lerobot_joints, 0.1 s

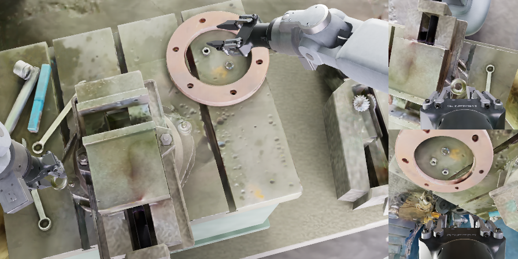R joints -133 -49 65 87 -79 3 16, 651 -157 177, 52 57 -64, -74 68 0, 47. L joints 93 72 -25 -114 -6 -38 8, 396 241 208, 4 -17 -98, -23 96 -17, 33. Camera 97 35 1199, 32 -8 -94, -25 -97 0
{"right_j1.pos": -132.8, "right_j2.pos": -49.1, "right_j3.pos": 65.4, "right_j4.pos": 86.7, "right_j5.pos": -78.8, "right_j6.pos": 2.8, "right_j7.pos": 15.9, "right_grip.pos": 46, "left_j1.pos": 92.6, "left_j2.pos": 72.5, "left_j3.pos": -25.4, "left_j4.pos": -113.7, "left_j5.pos": -5.9, "left_j6.pos": -37.6, "left_j7.pos": 8.3, "left_grip.pos": 32}

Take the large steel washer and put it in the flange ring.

{"right_j1.pos": -133.2, "right_j2.pos": -50.0, "right_j3.pos": 66.0, "right_j4.pos": 86.7, "right_j5.pos": -79.4, "right_j6.pos": 2.7, "right_j7.pos": 16.7, "right_grip.pos": 47, "left_j1.pos": 92.5, "left_j2.pos": 72.5, "left_j3.pos": -25.4, "left_j4.pos": -113.7, "left_j5.pos": -6.0, "left_j6.pos": -37.7, "left_j7.pos": 8.5, "left_grip.pos": 26}
